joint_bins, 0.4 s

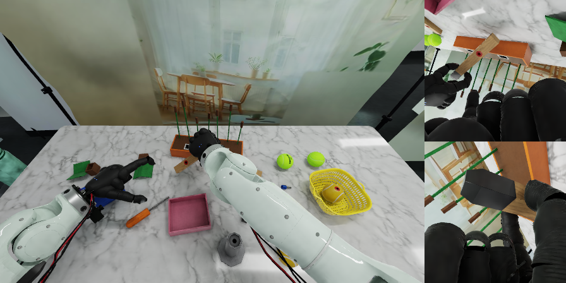R joints -61 -77 41 -77 -106 -2 18, 573 13 131, 40 1 -92, -79 -51 -35, 24, tips 4 -124 199, 2 -159 189, -10 -130 105, 7 -131 92, 23 -123 99. L joints 96 -48 -76 -89 39 -26 5, 437 195 126, 6 -78 -62, 99 -4 16, 94, tips -69 87 202, -64 205 188, -21 130 100, -12 126 85, 11 123 92. Camera 170 -11 611, 68 0 -74, 0 -100 0

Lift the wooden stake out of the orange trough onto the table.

108 124 150 121 154 142 139 0 128 128 128 128 128 128 128 128 128 128 128 128 128 128 128 128 128 128 128 128 128 128 255 128 128 128 128 128 128 128 128 128 128 128 128 128 128 128
